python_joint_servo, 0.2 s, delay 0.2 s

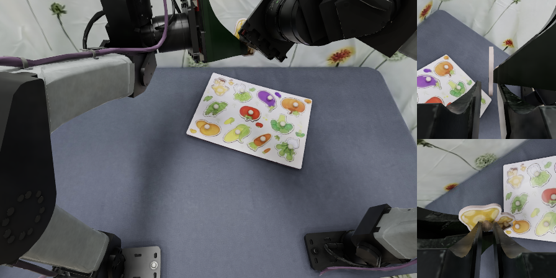R joints 43 83 85 -46 32 67, 331 -32 276, 81 2 -59, -36 -78 -52, 13. L joints -16 94 56 38 65 -34, 335 -16 252, 16 -99 0, -82 -13 55, 18. Camera -25 77 565, 48 -7 -88, -8 -100 4
right.servo_j([0.745, 1.450, 1.481, -0.796, 0.553, 1.168])
right.gripper.move(0.013)
left.servo_j([-0.279, 1.632, 0.976, 0.664, 1.127, -0.597])
left.gripper.move(0.018)

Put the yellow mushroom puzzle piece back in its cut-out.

right.gripper.move(0.000)
left.servo_j([-0.253, 1.611, 0.958, 0.665, 1.159, -0.601])
left.gripper.move(0.019)
